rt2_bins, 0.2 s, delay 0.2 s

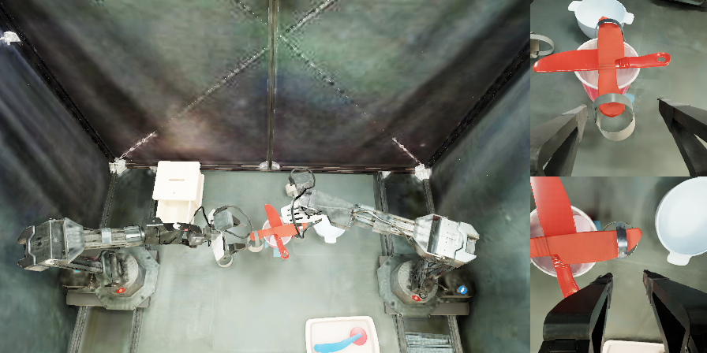R 156 -108 200, 15 2 -99, 24 -97 2, 25. L 110 72 176, 16 -84 -51, -96 -25 10, 61. Camera -220 5 1233, 45 1 -89, 2 -100 0

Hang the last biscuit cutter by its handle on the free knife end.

0 128 128 127 128 128 128 150 129 128 128 128 128 128 0
